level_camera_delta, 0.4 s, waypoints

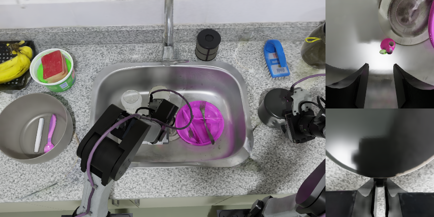R 410 824 281, -15 89 42, 95 0 32, 8. L -27 959 306, -2 93 37, 100 2 0, 41. Camera 1024, 0 91 41, 100 0 0

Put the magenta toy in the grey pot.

R500500500500500500492 L510502508504498499499
